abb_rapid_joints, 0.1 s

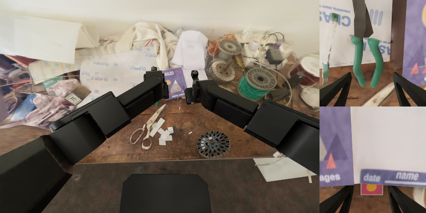R joints -36 21 64 -75 -51 -37 56, 591 -127 19, 32 5 -95, 15 -99 0, 54. L joints 37 -6 -59 66 43 50 -70, 590 53 32, 16 0 -99, 6 -100 0, 69. Torso joints 11. Base. Camera 218 27 600, 49 1 -87, 1 -100 -1
T_ROB_R: MoveAbsJ [-35.6,20.9,64.2,-74.6,-50.9,-37.3,56.2], vmax, fine, tool0;
T_ROB_R: g_MoveTo 54.3;
T_ROB_L: MoveAbsJ [37.4,-6.3,-59.1,65.5,42.9,50.2,-70.3], vmax, fine, tool0;
T_ROB_L: g_MoveTo 68.8;
Set_torso [10.8];
Set_base [0.0,0.0,0.0];

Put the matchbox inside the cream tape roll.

T_ROB_R: MoveAbsJ [-35.5,20.6,64.2,-73.6,-51.0,-36.9,55.7], vmax, fine, tool0;
T_ROB_R: g_MoveTo 54.1;
T_ROB_L: MoveAbsJ [38.8,-7.4,-60.0,68.7,41.7,52.6,-74.0], vmax, fine, tool0;
T_ROB_L: g_MoveTo 69.6;
